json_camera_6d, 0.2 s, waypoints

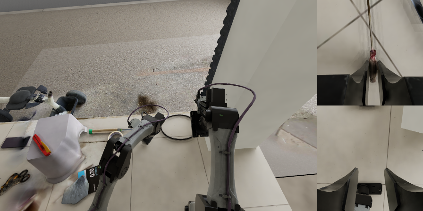R 173 118 662, -4 21 98, 100 -5 6, 42. L -89 213 946, -46 35 81, 50 -66 57, 13. Camera 886, 0 -64 -77
{"right": {"position": [0.173, 0.118, 0.662], "rotation": [-0.062, -0.977, 0.204, 0.997, -0.051, 0.056], "gripper": 0.042}, "left": {"position": [-0.089, 0.213, 0.946], "rotation": [-0.732, -0.669, -0.130, 0.498, -0.656, 0.567], "gripper": 0.013}}

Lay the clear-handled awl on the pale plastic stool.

{"right": {"position": [0.173, 0.118, 0.662], "rotation": [-0.061, -0.977, 0.203, 0.997, -0.051, 0.057], "gripper": 0.042}, "left": {"position": [-0.088, 0.181, 0.901], "rotation": [-0.753, -0.649, -0.111, 0.506, -0.678, 0.533], "gripper": 0.000}}
